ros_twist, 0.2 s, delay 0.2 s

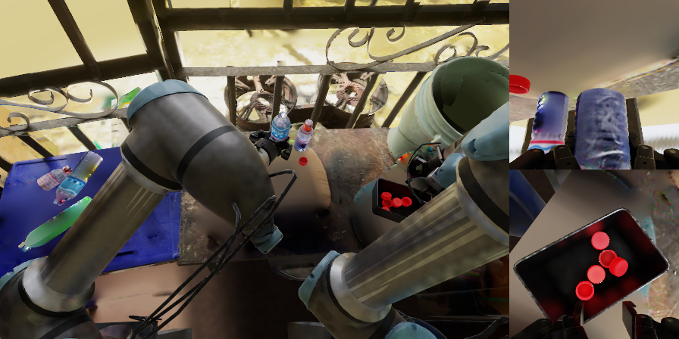R 410 -535 101, 3 3 -100, 78 63 4, 46. L 610 -136 75, 74 -47 -47, 53 85 -1, 55. Camera 78 8 867, 46 -6 -89, -4 -100 5

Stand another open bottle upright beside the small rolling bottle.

right_twist: {linear: {x: -0.001, y: -0.002, z: 0.000}, angular: {x: 0.00, y: 0.00, z: 0.00}}
right_gripper: {position: 0.045}
left_twist: {linear: {x: 0.000, y: -0.003, z: 0.001}, angular: {x: 0.00, y: 0.00, z: 0.00}}
left_gripper: {position: 0.014}
